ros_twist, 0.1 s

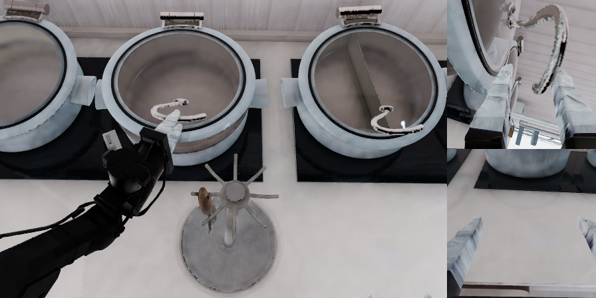R 128 -329 142, 99 1 -15, 1 -100 3, 101. L 443 95 224, 90 -36 -23, 26 3 97, 35. Camera 109 -8 945, 37 1 -93, 3 -100 0

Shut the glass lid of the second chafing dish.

right_twist: {linear: {x: 0.000, y: 0.000, z: 0.000}, angular: {x: 0.00, y: 0.00, z: 0.00}}
right_gripper: {position: 0.101}
left_twist: {linear: {x: -0.024, y: -0.001, z: -0.101}, angular: {x: 0.01, y: -0.03, z: 0.04}}
left_gripper: {position: 0.034}
